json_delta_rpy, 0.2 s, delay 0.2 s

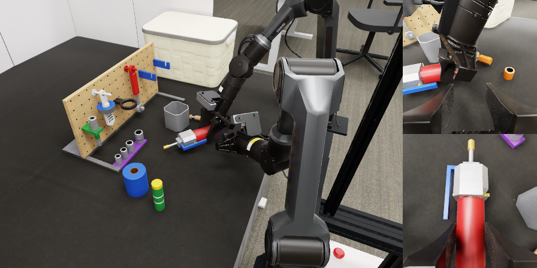R 309 -66 44, 32 40 -86, 79 -61 1, 38. L 218 -44 70, 65 -65 -40, -73 -67 -10, 43. Camera 50 620 639, 29 -71 -64, -93 -38 1

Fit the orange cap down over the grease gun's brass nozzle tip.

{"right": {"position": {"x": -11.3, "y": 20.4, "z": 45.6}, "rotation": {"roll": 8.5, "pitch": -3.3, "yaw": -4.2}, "grip": 0.00}, "left": {"position": {"x": -5.8, "y": -9.7, "z": -2.7}, "rotation": {"roll": -0.8, "pitch": 0.7, "yaw": -3.4}}}
